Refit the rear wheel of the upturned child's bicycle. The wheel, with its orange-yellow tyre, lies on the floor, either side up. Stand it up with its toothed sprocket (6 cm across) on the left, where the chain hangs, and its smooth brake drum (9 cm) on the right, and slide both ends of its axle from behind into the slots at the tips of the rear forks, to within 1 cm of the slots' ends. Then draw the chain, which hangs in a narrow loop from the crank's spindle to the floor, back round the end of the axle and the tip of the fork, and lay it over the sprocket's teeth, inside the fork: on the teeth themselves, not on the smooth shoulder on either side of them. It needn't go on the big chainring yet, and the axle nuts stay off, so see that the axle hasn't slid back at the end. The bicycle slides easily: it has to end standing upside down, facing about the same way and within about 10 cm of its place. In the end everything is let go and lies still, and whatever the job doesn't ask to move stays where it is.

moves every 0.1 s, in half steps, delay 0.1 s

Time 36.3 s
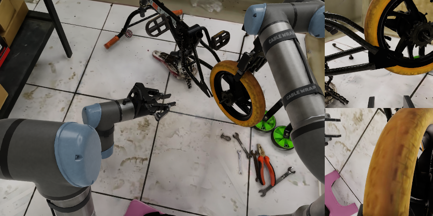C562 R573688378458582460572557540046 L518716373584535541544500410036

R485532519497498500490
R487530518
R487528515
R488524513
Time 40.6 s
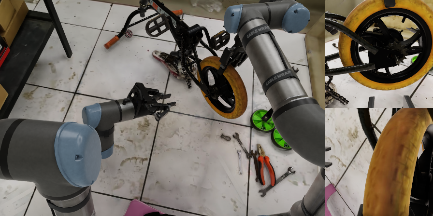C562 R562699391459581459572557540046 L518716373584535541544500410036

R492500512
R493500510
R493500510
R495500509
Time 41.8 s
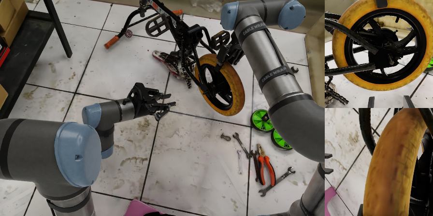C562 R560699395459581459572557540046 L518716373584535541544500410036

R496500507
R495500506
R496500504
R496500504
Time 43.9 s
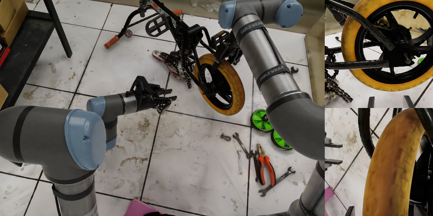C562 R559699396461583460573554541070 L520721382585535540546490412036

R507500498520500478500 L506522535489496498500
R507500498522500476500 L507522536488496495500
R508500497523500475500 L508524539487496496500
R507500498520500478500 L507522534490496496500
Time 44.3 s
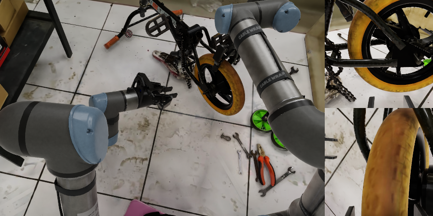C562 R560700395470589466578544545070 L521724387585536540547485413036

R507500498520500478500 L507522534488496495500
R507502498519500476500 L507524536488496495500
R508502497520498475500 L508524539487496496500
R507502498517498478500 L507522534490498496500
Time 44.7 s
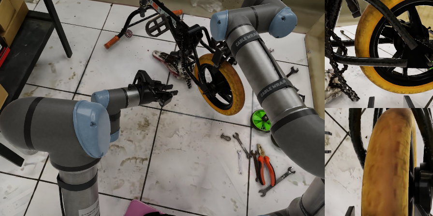C562 R561700395479594474581532549070 L522726391585536539548480415036

R508500497520498478500 L507522534489498498500
R508500497522500476500 L506524535488496495500
R510500498523500475500 L507524536487496496500
R507500498520500478500 L507522534488496495500
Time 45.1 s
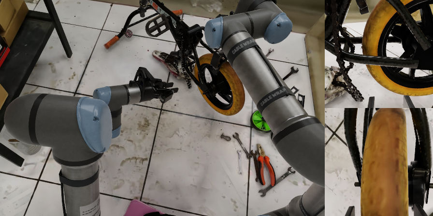C562 R563701395489598481583519552070 L523729395585536539549475416036

R507500498520500478500 L507522534488496495500
R507500498522500476500 L507524536488496495500
R508502497521500473500 L509524538487496496500
R507500498519500476500 L507522534490496496500
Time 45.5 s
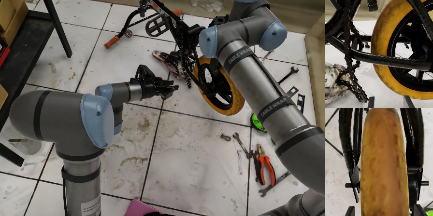C562 R564701395499599489584506553070 L523731399585536539550470418036

R508500497519500476500 L507522534490496496500
R508500497520498478500 L507522534488496495500
R508500497520498478500 L507524536488496495500
R507500498519498479500 L507522534487498496500
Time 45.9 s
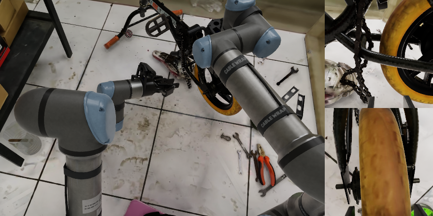C562 R565701395510599497584493554070 L524734404585537538551466421036

R506500500515500484460 L507522531490498496500
R503500500509500490460 L507520528490498496500
R501500499505500494460 L506518527491498498500
L505516524491498498500
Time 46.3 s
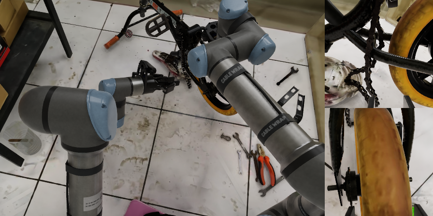C562 R565702394517598504583484553063 L525736408585537538551462423036

R501498499503500500460 L505516524491498498500
R499500499501500501460 L505514521493498499500
R499500499501500501460 L504512517494498497500
R500500500500500500460 L505512515494498497500
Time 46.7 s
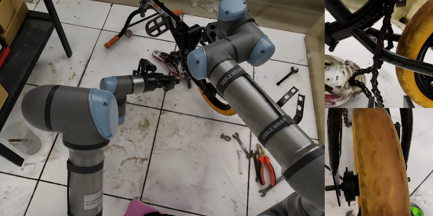C562 R566701394518598505583482553045 L525738410585537537551459424036

L504510514
L505510513
L503510511496498499500
L503508511
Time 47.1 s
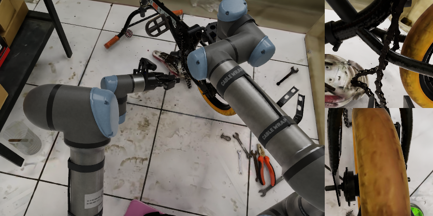C562 R566701394518598505583482553045 L526739412585537537551457426036

L502508510
L502508510
L503508508496500499500
L502508507
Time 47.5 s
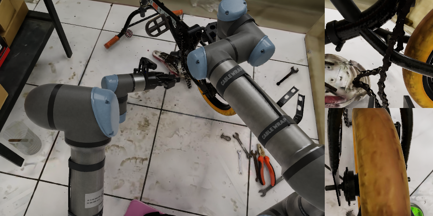C562 R566701394518598505583482553045 L526739413585537537551456426036

L502508507
L502506507
L502506507496498499500
L502506507
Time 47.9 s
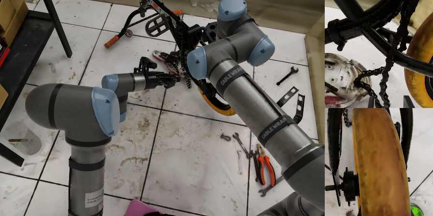C562 R566701394518598505583482553045 L526740414585537537551455427036

L502506507
L502508507
L502508507
L502506507
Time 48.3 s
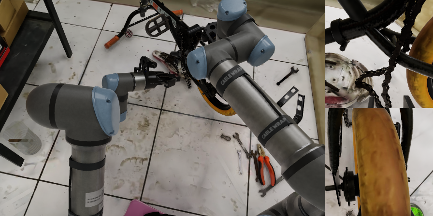C562 R565701394518598505583482553045 L526740415585537537552454428036

L500506506
L502504504
L501504501
hold
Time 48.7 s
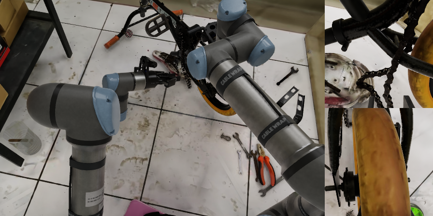C562 R565701395518598505583482553045 L527741416585537537552454428036

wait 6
L507504504
L516506506
L522510509
L524510509
L526510510
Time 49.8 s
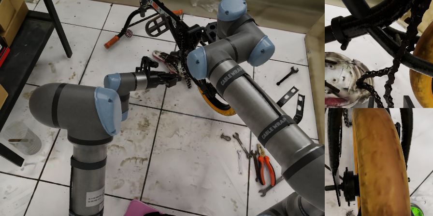C562 R565701394518598505583482553045 L528742416585538537552454428036

L523510510
L522508509
L520508508
L517508508
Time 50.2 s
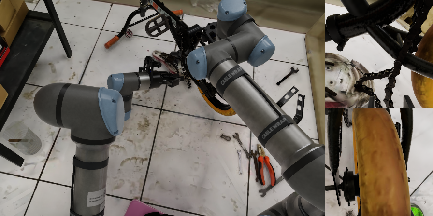C562 R566701394518598505583482553045 L531743417585538537552454428036

L514506505
L513506506
L512504505
L512504505
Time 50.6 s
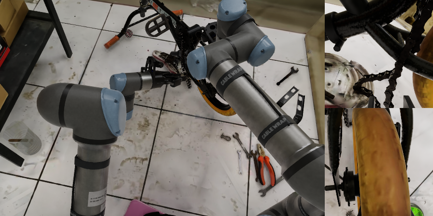C562 R566701394518598505583482553045 L533744418585538537552454428036

L510504504
L510504504
L509502505
L509502505
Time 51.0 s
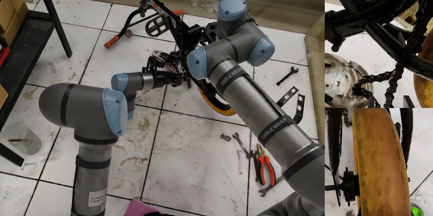C562 R566701394518598505583482553045 L534745419585538537552454428036

L507502504
L507502504
L507502504
L507502504
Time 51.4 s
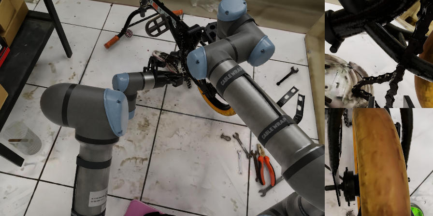C562 R566701394518598505583482553045 L535745419585538537552454428036

L507502504
L507502504
L507502504
L506502503
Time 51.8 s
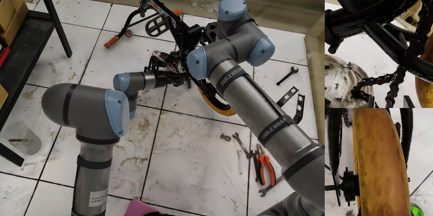C562 R566701394518598505583482553045 L536745420585538537552454428036

L506502503
L504502501499500499465
L504502501499500499465
L501500501499500499465
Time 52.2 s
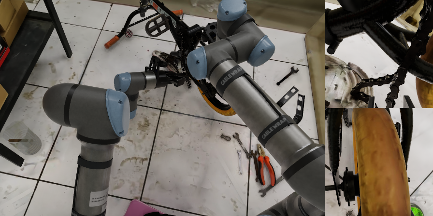C562 R566701394518598505583482553045 L537746420585538537552453428036

hold
L500500500500500500476
L500500500500500500489
L500500500500500500489
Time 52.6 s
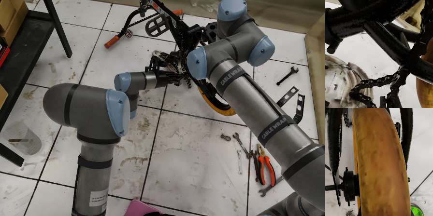C562 R566701394518598505583482553045 L537746420585538537552453428011

L500500500500500500489
hold
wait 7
L495496490
L489492479499500499490
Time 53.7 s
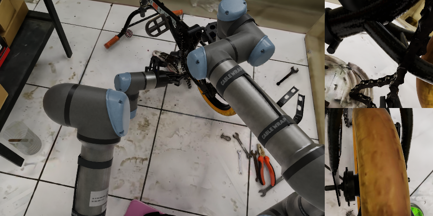C562 R566701394518598505583482553045 L537746420585538537552453428012

L484490470
L483486471
L483484468497498497490
L484482464
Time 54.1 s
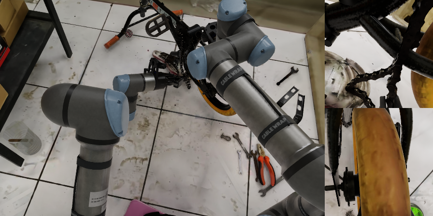C562 R566701394518598505583482553045 L536746417585538536551452429012

L484480461494498497490
L487482467
L491480465494498497490
L495480463496496499490
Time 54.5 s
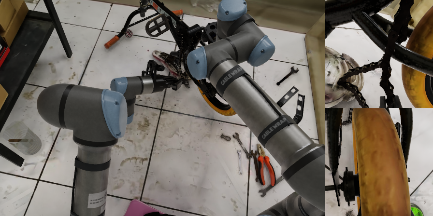C562 R566701394518598505583482553045 L534744413585538536551450430012

L498478460494494497490
L498480466496496499490
L503478464496494499490
L504478463494494500490
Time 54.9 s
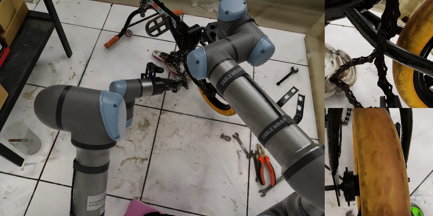C562 R566701394518598505583482553045 L534742408585538537552448432012

L507476460493494499490
L507478466494494500490
L510478466493494499490
L510476466493494499490
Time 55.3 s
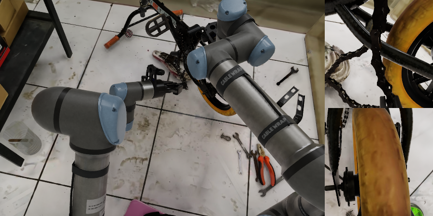C562 R566701394518598505583482553045 L534740404584539537554446435011

L512476463493494499490
L510478468493496499490
L513476468493496499490
L514476467493494499490
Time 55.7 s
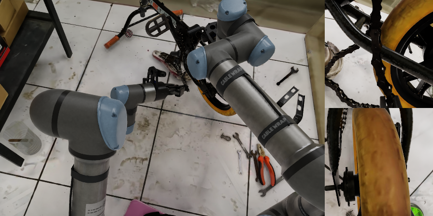C562 R566701394518598505583482553045 L536737400584540538555444438011

L518474465493494499490
L514478470493494499490
L517476469493494499490
L518476468493496499490
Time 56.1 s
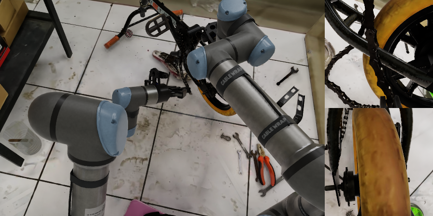C562 R566701394518598505583482553045 L537735396583540539556441441011

L520474466493496499490
L517476472493496499490
L518476471493496499490
L518476471491494498490
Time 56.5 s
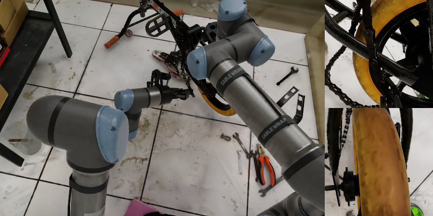C562 R566701394518598505583482553045 L540732392582541539557439444011

L521474468491494498490
L517476472493494499490
L518476471493494499490
L518474471492494500490
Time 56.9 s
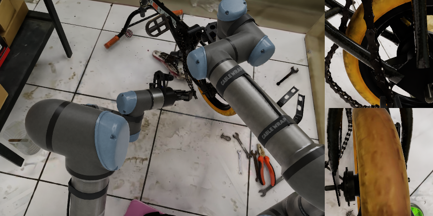C562 R566701394518598505583482553045 L542730389582542539557437448011

L521474468490494499490
L520476472493496499490
L520476472493496499490
L520474472493496499490
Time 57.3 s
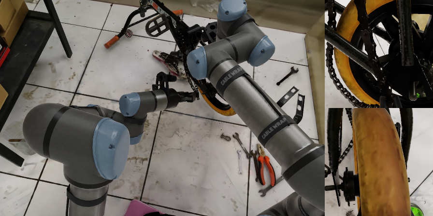C562 R566701394518598505583482553045 L544727386581543539558435451011

L523472469490494499490
L519476474492496500490
L520476472492494500490
L523476472492494500490
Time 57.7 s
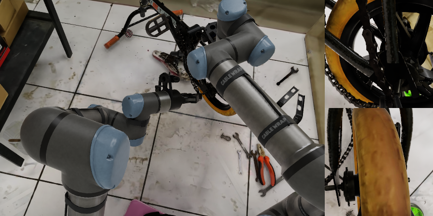C562 R566701394518598505583482553045 L547724382580544540559433455011

L525476469492494500490
L523480472492494500490
L524480471492494500490
L525480469490494502490
